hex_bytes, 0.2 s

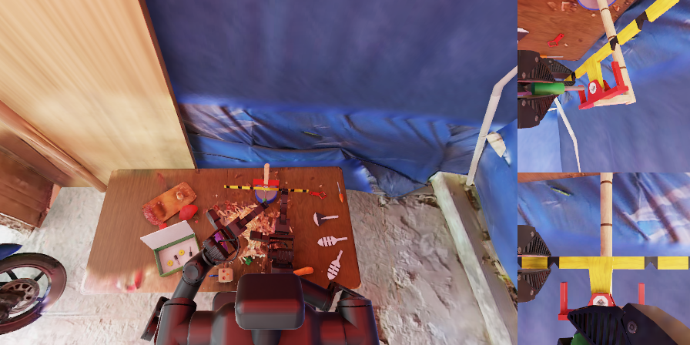R 95 1035 422, 11 0 99, 0 -100 0, 15. L 7 987 345, 71 24 66, 34 -94 -3, 15. Camera 1268, -1 90 44, 100 1 0

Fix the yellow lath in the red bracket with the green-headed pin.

7FA81F7F9800800800FFF800800800800800800FFF
